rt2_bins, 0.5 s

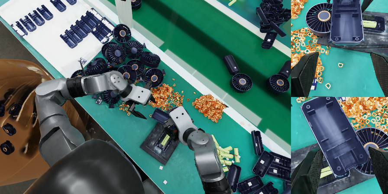R 265 3 97, 13 61 -78, 97 -22 -1, 54. L 242 92 103, 20 -74 -64, -96 -27 0, 65. Camera 117 -10 708, 23 23 -95, 70 -72 0

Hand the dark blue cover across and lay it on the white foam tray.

0 128 128 128 128 128 128 208 133 111 128 129 128 129 52
